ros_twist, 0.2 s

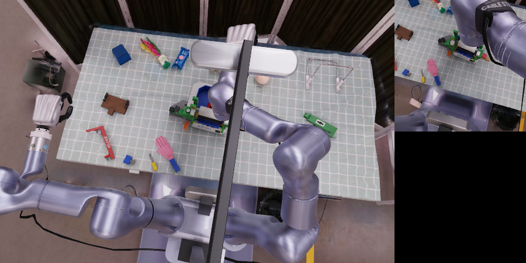R 521 -46 419, 14 11 -98, 98 13 16, 14, tips -26 96 107, -46 109 133, -41 79 80, -55 82 68, -71 77 58. L 319 500 282, 50 -42 -76, 85 6 52, 8, tips 7 103 112, 29 109 144, 33 77 94, 46 80 80, 63 78 73. Camera 20 15 1177, 28 4 -96, 14 -99 0

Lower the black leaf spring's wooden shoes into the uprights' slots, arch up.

right_twist: {linear: {x: -0.101, y: 0.042, z: -0.081}, angular: {x: 0.30, y: 0.14, z: -0.28}}
right_gripper: {position: 0.000}
right_thumb: {thumb_x: 0.000, thumb_y: 0.000, thumb_z: 0.000}
right_index: {index_x: 0.000, index_y: 0.000, index_z: 0.000}
right_middle: {middle_x: 0.000, middle_y: 0.000, middle_z: 0.000}
right_ring: {ring_x: 0.000, ring_y: 0.000, ring_z: 0.000}
right_little: {little_x: 0.000, little_y: 0.000, little_z: 0.000}
left_twist: {linear: {x: 0.001, y: -0.001, z: 0.002}, angular: {x: -0.01, y: -0.01, z: 0.00}}
left_gripper: {position: 0.014}
left_thumb: {thumb_x: 0.000, thumb_y: 0.000, thumb_z: 0.000}
left_index: {index_x: 0.000, index_y: 0.000, index_z: 0.000}
left_middle: {middle_x: 0.000, middle_y: 0.000, middle_z: 0.000}
left_ring: {ring_x: 0.000, ring_y: 0.000, ring_z: 0.000}
left_little: {little_x: 0.000, little_y: 0.000, little_z: 0.000}
